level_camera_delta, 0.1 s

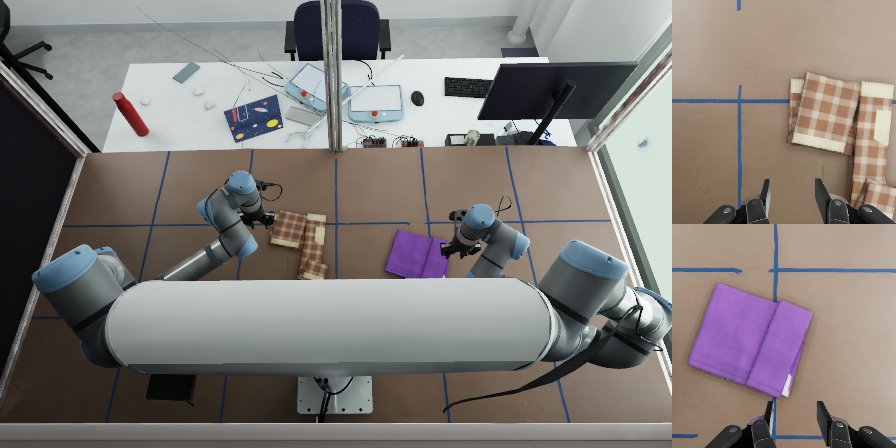R 403 1356 536, 0 100 0, 100 0 0, 50. L -315 1354 662, 0 100 0, 100 0 0, 50. Camera 1544, -2 90 44, 100 2 0

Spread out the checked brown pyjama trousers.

R434502471500500500495 L595504499500500500493
